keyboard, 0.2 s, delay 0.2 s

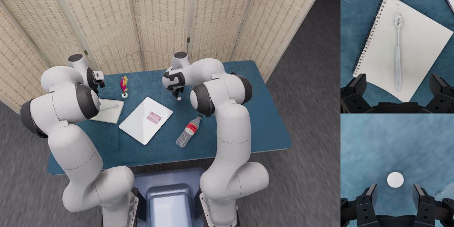R 41 1053 806, 0 100 0, 62 0 78, 48. L -462 980 720, 0 100 0, 30 1 -95, 85. Camera 1122, -2 85 52, 100 2 0

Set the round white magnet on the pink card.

R> f11
